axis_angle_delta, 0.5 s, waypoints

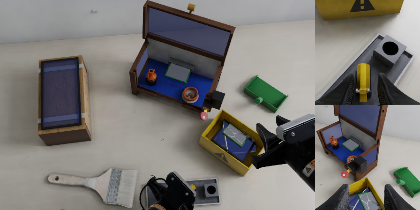R 261 -236 274, 85 22 -48, 25 -97 0, 40. L 196 -70 37, 45 -61 -66, -81 -58 -2, 28. Camera 4 33 950, 44 -6 -89, -13 -99 0

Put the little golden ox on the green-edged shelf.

right position: 0.0 0.0 0.0; rotation: -0.60 0.76 0.24 0.5; gripper: 4.1
left position: 0.7 -0.6 -0.3; rotation: -0.79 -0.17 0.60 1.3; gripper: 2.9
